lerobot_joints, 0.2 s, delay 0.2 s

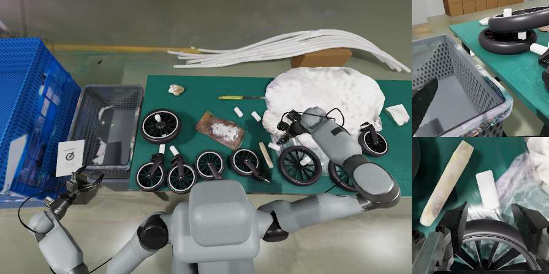R joints -77 -40 27 99 75 -40 -48, 422 -401 114, 9 10 -99, 71 -70 0, 49. L joints 122 -42 -98 -85 -58 3 74, 302 567 147, 83 -49 -27, -51 -86 0, 100. Camera -27 39 1182, 42 -3 -91, -5 -100 0
{"right_j1.pos": -77.3, "right_j2.pos": -40.0, "right_j3.pos": 27.2, "right_j4.pos": 99.3, "right_j5.pos": 74.7, "right_j6.pos": -39.5, "right_j7.pos": -48.4, "right_grip.pos": 49, "left_j1.pos": 121.5, "left_j2.pos": -42.1, "left_j3.pos": -97.7, "left_j4.pos": -85.5, "left_j5.pos": -57.8, "left_j6.pos": 2.8, "left_j7.pos": 74.2, "left_grip.pos": 100}

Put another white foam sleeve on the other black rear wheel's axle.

{"right_j1.pos": -89.8, "right_j2.pos": -50.6, "right_j3.pos": 29.9, "right_j4.pos": 96.3, "right_j5.pos": 77.2, "right_j6.pos": -35.6, "right_j7.pos": -47.4, "right_grip.pos": 50, "left_j1.pos": 121.5, "left_j2.pos": -42.1, "left_j3.pos": -97.7, "left_j4.pos": -85.5, "left_j5.pos": -57.8, "left_j6.pos": 2.8, "left_j7.pos": 74.2, "left_grip.pos": 100}
